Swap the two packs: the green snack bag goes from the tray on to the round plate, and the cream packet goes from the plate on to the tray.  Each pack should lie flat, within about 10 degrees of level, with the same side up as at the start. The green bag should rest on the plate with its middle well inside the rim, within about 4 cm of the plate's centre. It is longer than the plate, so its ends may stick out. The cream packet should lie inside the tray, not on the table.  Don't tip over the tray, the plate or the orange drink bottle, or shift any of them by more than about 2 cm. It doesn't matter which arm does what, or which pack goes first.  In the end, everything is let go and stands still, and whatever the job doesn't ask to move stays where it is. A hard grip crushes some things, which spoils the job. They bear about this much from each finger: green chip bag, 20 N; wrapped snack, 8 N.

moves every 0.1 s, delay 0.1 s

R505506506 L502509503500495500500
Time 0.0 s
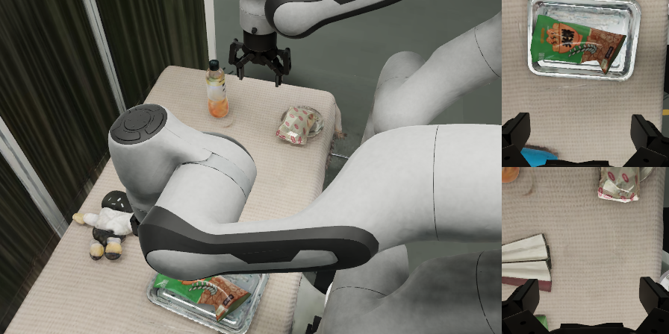C551 R504668460500600501596500470085e616583423 L466669343502600501594499467085e577584302

R511512512 L505519506500490500500
R521525524500501500500 L509535511500478500500
R531537535 L512548515500468500500
R540547544500502501500 L514554516499461500500
R546553548 L513554514499458500500
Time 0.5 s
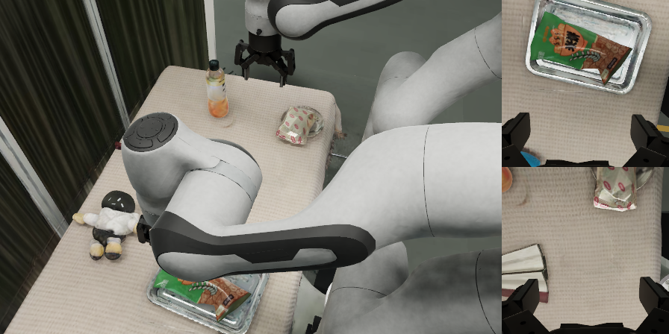C551 R508674466501600500595499468085e616583422 L468677346501600501599499488085e576583304

R549555549500502501500 L512551512499456500500
R549555548501502501500 L511548511500455500500
R546552545501502501500 L510547511500455500500
R542551542500502501500 L510548511500455500500
R536550536 L510551511499454499500
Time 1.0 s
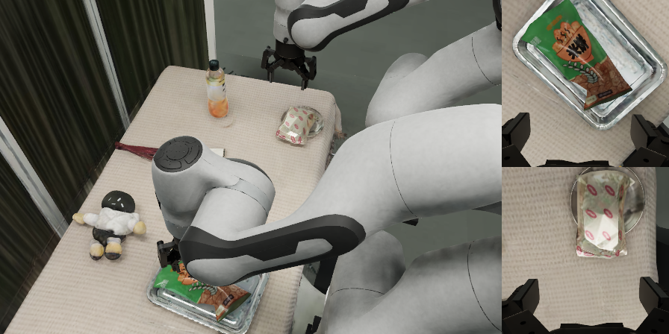C551 R525693485500600500593500463085e614582421 L473694351500600501591500542085e574582311

R531550532500501500500 L510554510499454499500
R523553524 L508559508499458499500
R518555517 L507563507500462499500
R512550510 L505556504500475498500
R509544505 L504548503500485498500
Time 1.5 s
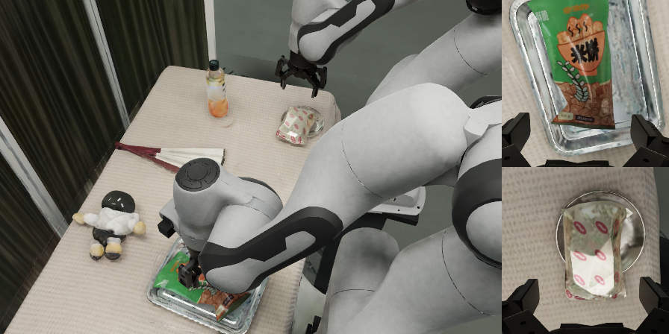C551 R534707494498600500592502461085e605578426 L475710355498600500561501579085e564578319

R507530503 L502532502501492498500
R505518502 L501519502501495498500
R504509502 L500510502501497499500
R502504502 L499505502
R502503502 L499503502
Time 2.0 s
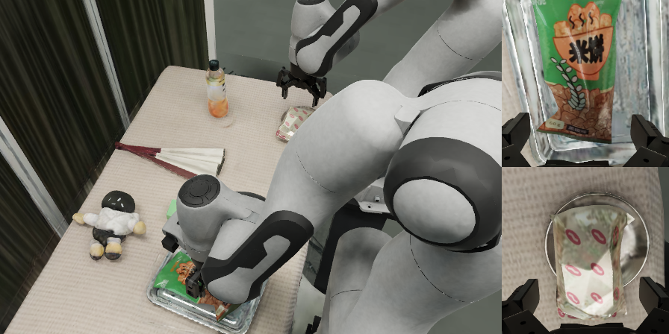C551 R535718495500600500592500461085e594576435 L477721355500600500552500586085e550576324

R502503502 L500503502
R502503501 L500503502
R502503500 L500503501
R501502499 L500502501
hold
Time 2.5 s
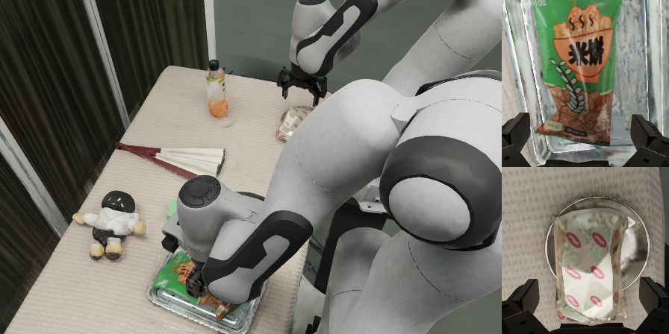C551 R536718496500600500592500462085e594576435 L476722355500600500550500586085e549576324

hold
hold
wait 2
R499507498 L503506498
R499514498 L505513496
R499521498 L508520494
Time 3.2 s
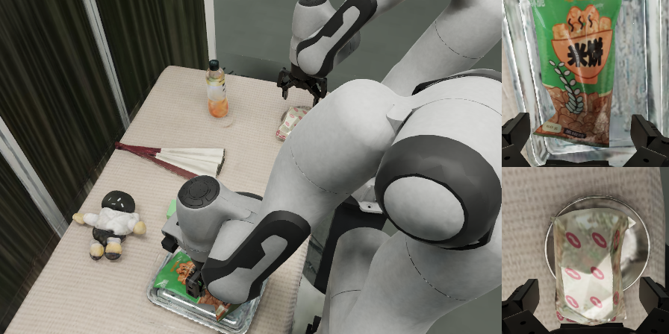C551 R536719496500600501593501462085e593576436 L476723356500600501550500586085e547576324

R499525498 L510525492
R499527499 L509528493
R499528499 L508528494
R499525500 L505528496
R500522501 L504528497
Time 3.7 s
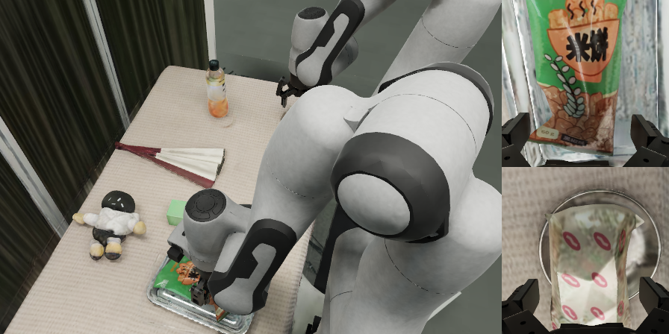C551 R535727495499600501593501463085e584575442 L478730354499600501550500587085e537576326

R500518502 L503525498
R499514503 L504523499
R499512503 L503521500
R498511504 L502519500
R498511504 L501514500
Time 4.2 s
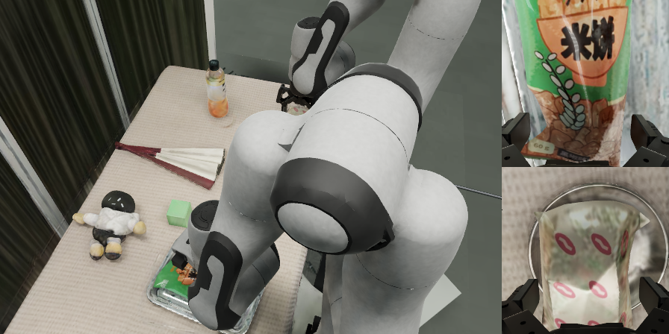C551 R536733494500600500593501463085e575576448 L479738354499600500550501586085e522578325

R498511504 L501509501
R498511504 L501505502
R498511505 L501502502
R497508505
R496505504
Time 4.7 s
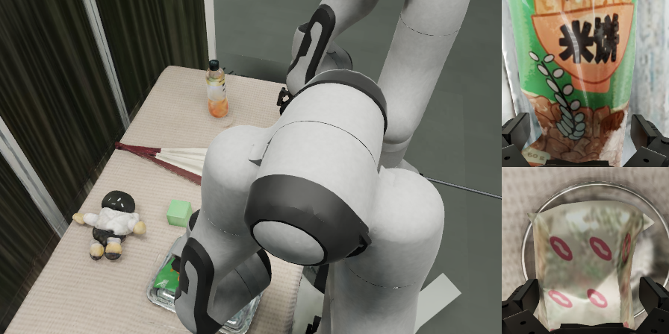C551 R536736494499600500593501462085e570578450 L479741354500600501549499587085e515580324

R495503502
R495502502
R495502501
R495502501
R496501501
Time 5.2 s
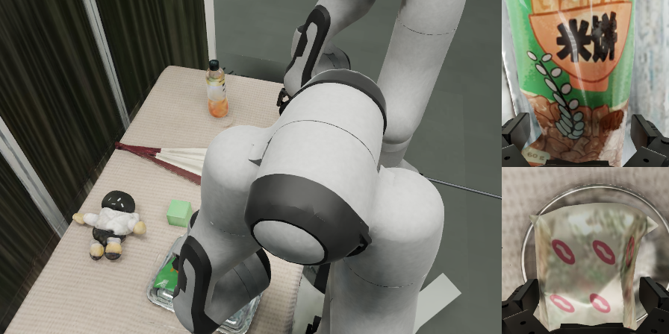C551 R536737495500600500593500462085e568578450 L479741354500600500550500586085e515580324

R497501501
hold
hold
hold
hold
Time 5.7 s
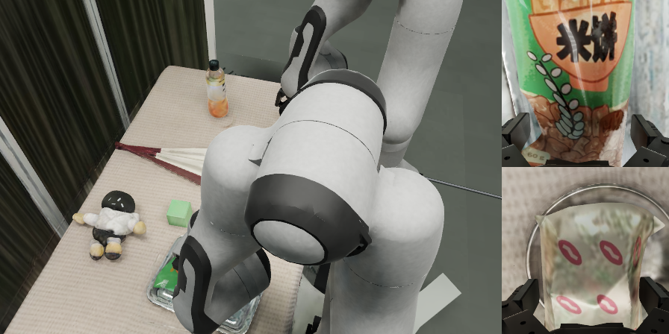C551 R535738495500600501593500462085e566578451 L479741354500600500550500586085e515580324

hold
R501500499
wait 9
R501500499
R502500499
hold
hold
hold
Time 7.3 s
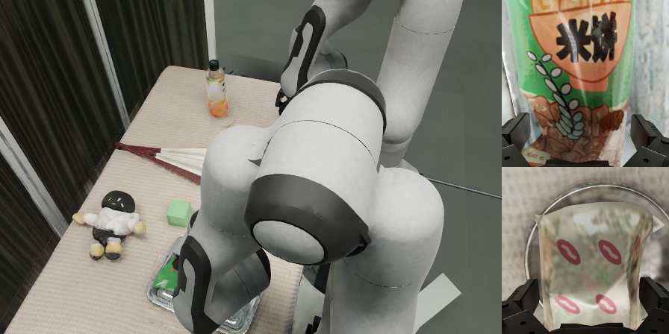C551 R535738495500600500593500462085e566578451 L479741354500600500550500586085e515580324

hold
hold
hold
hold
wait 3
R499499500500500500495 L500500500500500500489
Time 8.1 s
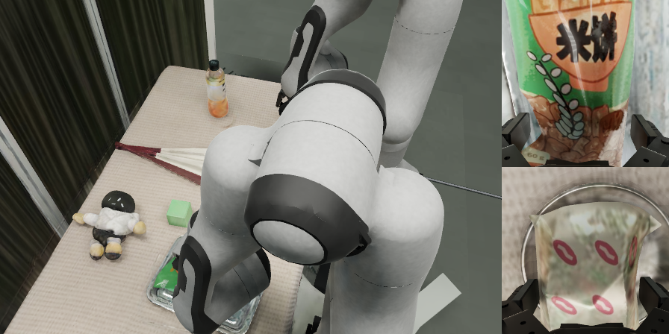C551 R536738495500600500593500462085e566578451 L479741354500600500550500586085e515580324

R499499500500500500495 L500500500500500500489
L500500500500500500492
L500500499
hold
hold
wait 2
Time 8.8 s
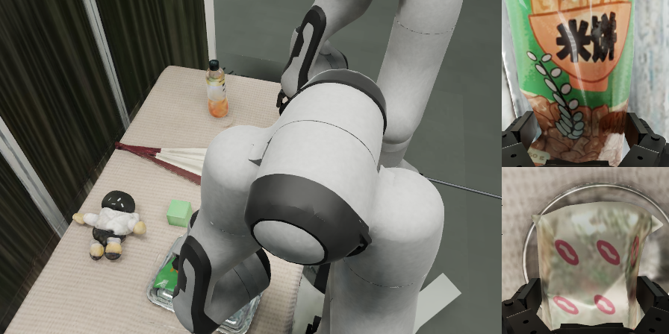C551 R536738495500600500593500463080e566578451 L479741354500600500550500586074e515580324

hold
hold
hold
hold
hold
